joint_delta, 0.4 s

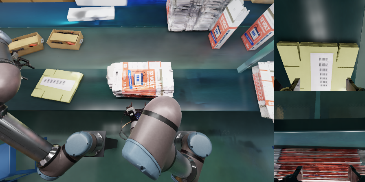R joints 151 -55 150 -226 -142 42, 257 3 70, 89 -3 -46, 3 100 -1, 87. L joints 132 -46 58 -74 -110 148, 457 767 127, -11 -56 -82, 98 -19 0, 87. Camera -3 2 907, 39 1 -92, 1 -100 -1

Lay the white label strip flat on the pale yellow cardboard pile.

done
